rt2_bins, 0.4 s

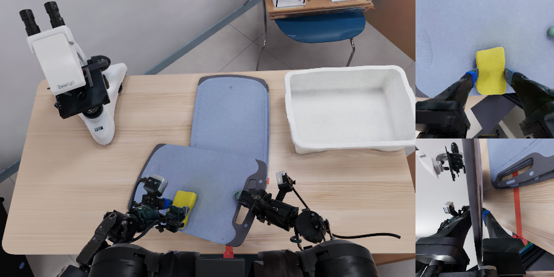R 212 -30 140, 47 78 -41, -15 -39 -91, 7. L 195 128 107, 38 -54 -75, -41 -83 38, 51. Camera -3 1 994, 40 5 -91, -1 -100 -6

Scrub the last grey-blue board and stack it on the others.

0 128 128 128 128 128 128 255 112 88 147 126 118 108 228
